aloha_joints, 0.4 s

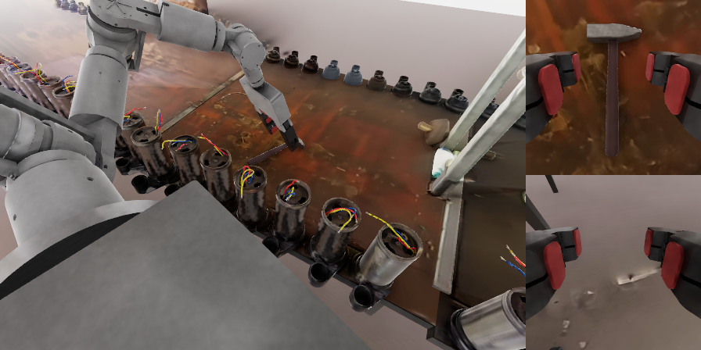R joints 70 -100 90 72 -62 -6 -128, 485 -426 -224, 75 -4 -66, -3 -100 2, 106. L joints -29 40 52 -80 -110 43 -12, 719 553 66, 40 -5 -92, -18 -98 -2, 106. Torso joints 576. Base. Head 46 48. Camera 120 44 712, 46 48 -74, 72 -69 0
[-0.505, 0.704, 0.911, -1.393, -1.914, 0.751, -0.208, 1.00, 1.230, -1.752, 1.574, 1.253, -1.084, -0.106, -2.235, 1.00, 0.576, 0.000, 0.000, 0.000, 0.801, 0.836]

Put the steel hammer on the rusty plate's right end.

[-0.446, 0.742, 0.886, -1.308, -1.963, 0.749, -0.154, 1.00, 1.229, -1.752, 1.574, 1.253, -1.084, -0.106, -2.235, 1.00, 0.576, 0.000, 0.000, 0.000, 0.801, 0.836]
